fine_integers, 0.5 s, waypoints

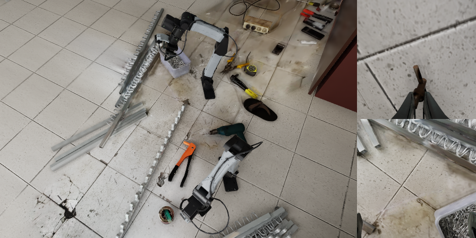R 278 -356 305, 49 1 -87, 1 -100 -1, 98. L 198 482 46, 0 1 -100, 57 -82 -1, 11. Camera 325 724 1282, -6 -53 -85, -99 11 0
27813,-35645,30532,-30334,-81,-7904,9820,19821,48170,4602,-29899,-9346,-90,1085

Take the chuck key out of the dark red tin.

27811,-35641,30535,-30332,-82,-7905,9820,20240,48411,3272,-29978,-9333,-10,470
